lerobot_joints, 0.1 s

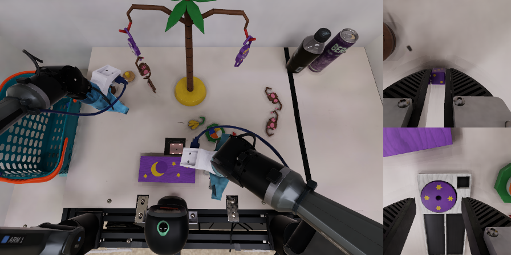R joints 47 90 -50 0 55 -30, 172 -99 43, 0 -1 -100, 98 -18 0, 55. L joints -6 108 -68 -5 45 24, 375 237 19, 15 -8 -99, -44 -90 0, 15. Camera 140 -27 583, 28 1 -96, 1 -100 -1
{"right_j1.pos": 46.9, "right_j2.pos": 89.6, "right_j3.pos": -50.0, "right_j4.pos": -0.5, "right_j5.pos": 55.5, "right_j6.pos": -29.9, "right_grip.pos": 58, "left_j1.pos": -6.5, "left_j2.pos": 107.9, "left_j3.pos": -67.6, "left_j4.pos": -5.3, "left_j5.pos": 45.3, "left_j6.pos": 24.0, "left_grip.pos": 16}

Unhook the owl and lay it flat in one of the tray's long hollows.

{"right_j1.pos": 46.1, "right_j2.pos": 86.7, "right_j3.pos": -48.2, "right_j4.pos": -1.7, "right_j5.pos": 52.4, "right_j6.pos": -28.2, "right_grip.pos": 57, "left_j1.pos": -6.5, "left_j2.pos": 107.2, "left_j3.pos": -68.1, "left_j4.pos": -5.1, "left_j5.pos": 46.5, "left_j6.pos": 23.7, "left_grip.pos": 12}
